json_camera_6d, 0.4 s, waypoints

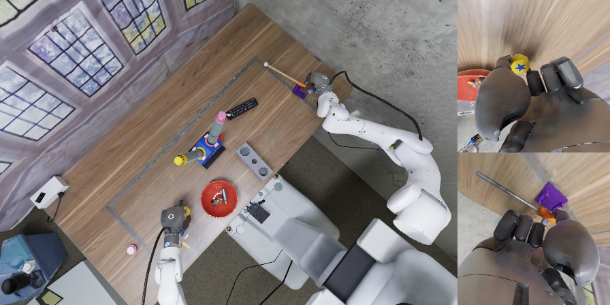R 363 -321 1139, -21 3 98, -55 82 -14, 15, tips -44 -148 233, -42 -173 233, -17 -140 135, 2 -140 134, 18 -144 125. L -193 261 1034, 0 17 98, -48 -86 15, 40, tips -63 140 229, -62 192 229, -28 144 137, -6 147 132, 11 152 128. Camera 1123, 0 -17 -98
{"right": {"position": [0.363, -0.321, 1.139], "rotation": [0.810, 0.565, 0.156, -0.548, 0.825, -0.139], "gripper": 0.015, "thumb": [-0.044, -0.148, 0.233], "index": [-0.042, -0.173, 0.233], "middle": [-0.017, -0.140, 0.135], "ring": [0.002, -0.140, 0.134], "little": [0.018, -0.144, 0.125]}, "left": {"position": [-0.193, 0.261, 1.034], "rotation": [-0.876, 0.475, -0.086, -0.483, -0.863, 0.150], "gripper": 0.040, "thumb": [-0.063, 0.140, 0.229], "index": [-0.062, 0.192, 0.229], "middle": [-0.028, 0.144, 0.137], "ring": [-0.006, 0.147, 0.132], "little": [0.011, 0.152, 0.128]}}

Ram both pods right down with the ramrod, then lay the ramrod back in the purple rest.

{"right": {"position": [0.252, -0.315, 1.025], "rotation": [0.906, 0.191, 0.378, -0.186, 0.981, -0.052], "gripper": 0.000, "thumb": [-0.044, -0.148, 0.233], "index": [-0.042, -0.173, 0.233], "middle": [-0.017, -0.140, 0.135], "ring": [0.002, -0.140, 0.134], "little": [0.018, -0.144, 0.125]}, "left": {"position": [-0.193, 0.261, 1.034], "rotation": [-0.876, 0.475, -0.085, -0.483, -0.863, 0.150], "gripper": 0.000, "thumb": [-0.063, 0.140, 0.229], "index": [-0.062, 0.192, 0.229], "middle": [-0.028, 0.144, 0.137], "ring": [-0.006, 0.147, 0.132], "little": [0.011, 0.152, 0.128]}}
